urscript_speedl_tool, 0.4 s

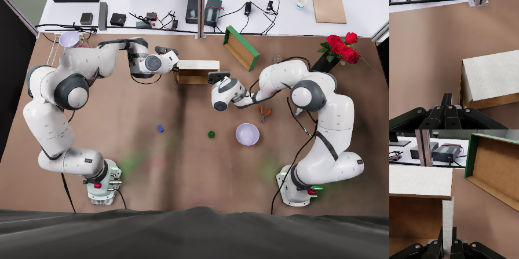R 135 1157 762, 5 50 87, 100 -7 -1, 10. L -154 1072 754, 11 85 52, 98 0 -22, 1. Camera 1219, -1 95 32, 100 1 0

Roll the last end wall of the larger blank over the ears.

speedl(in_tool([0.001, -0.001, 0.001, 0.00, 0.00, 0.00]), a=5) # right
rq_move(254) # right
speedl(in_tool([-0.047, 0.014, -0.021, -0.01, 0.38, 0.01]), a=5) # left
rq_move(187) # left
